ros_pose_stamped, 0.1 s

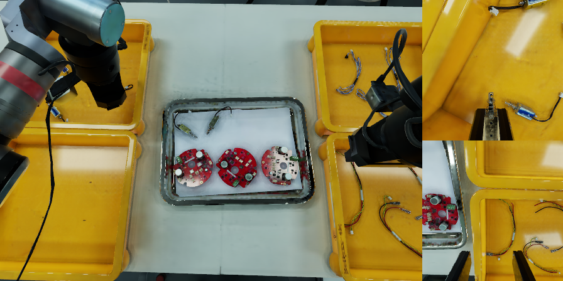R 238 -271 138, -1 0 -100, 4 -100 0, 47. L 387 262 60, -11 17 -98, 87 50 -1, 13. Camera 125 11 589, 29 1 -96, 2 -100 -1
right_pose: {position: {x: 0.2380, y: -0.2715, z: 0.1379}, orientation: {x: -1.000, y: -0.019, z: 0.003, w: 0.001}}
right_gripper: {position: 0.0474}
left_pose: {position: {x: 0.3866, y: 0.2625, z: 0.0602}, orientation: {x: -0.498, y: -0.861, z: -0.048, w: 0.091}}
left_gripper: {position: 0.0125}

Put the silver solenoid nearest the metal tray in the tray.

right_pose: {position: {x: 0.2381, y: -0.2715, z: 0.1379}, orientation: {x: -1.000, y: -0.019, z: 0.003, w: 0.001}}
right_gripper: {position: 0.0477}
left_pose: {position: {x: 0.3875, y: 0.2654, z: 0.0634}, orientation: {x: -0.498, y: -0.861, z: -0.051, w: 0.092}}
left_gripper: {position: 0.0000}
